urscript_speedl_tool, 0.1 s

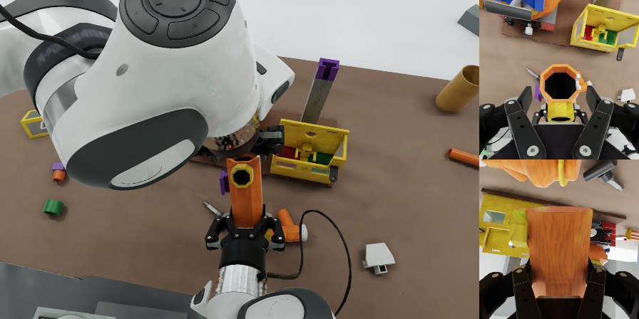R 23 593 192, 10 53 84, -99 12 4, 59. L 6 456 243, 13 97 21, 99 -12 -4, 74. Camera 763, 1 89 46, 100 -1 0

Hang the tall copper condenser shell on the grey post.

speedl(in_tool([0.000, 0.000, 0.000, 0.00, 0.00, 0.00]), a=5) # right
rq_move(199) # right
speedl(in_tool([-0.002, 0.000, 0.032, 0.01, 0.00, -0.03]), a=5) # left
rq_move(38) # left
